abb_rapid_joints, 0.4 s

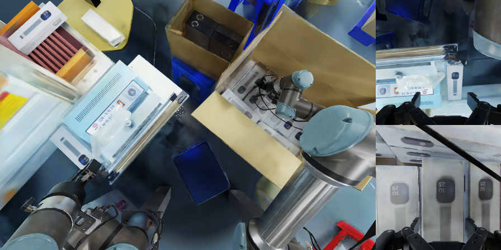R joints 72 -33 96 -158 -78 23, 680 -295 -196, 14 17 -97, 63 74 23, 88. L joints 55 -148 136 -82 -64 -81, 257 393 251, 30 32 -90, -74 68 0, 88. Camera 343 73 780, 14 3 -99, 5 -100 -2
T_ROB_R: MoveAbsJ [71.7,-32.8,96.2,-158.0,-78.1,22.8], vmax, fine, tool0;
T_ROB_R: g_MoveTo 87.6;
T_ROB_L: MoveAbsJ [55.2,-147.9,135.6,-81.9,-64.3,-81.0], vmax, fine, tool0;
T_ROB_L: g_MoveTo 87.6;

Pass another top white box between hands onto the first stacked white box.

T_ROB_R: MoveAbsJ [71.2,-32.6,96.7,-158.2,-79.2,22.1], vmax, fine, tool0;
